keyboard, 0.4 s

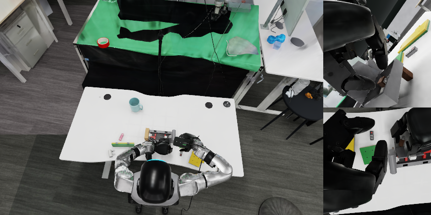R 125 1086 367, -49 80 -35, -25 26 93, 27, tips -10 67 131, -8 103 129, -48 45 63. L 50 1201 424, 33 67 67, -90 0 44, 27, tips 5 -72 131, 6 -104 130, -40 -46 63. Camera 1255, 1 86 51, 100 -2 0

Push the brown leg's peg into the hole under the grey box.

R> z6 L> a1 f10 w1 x5
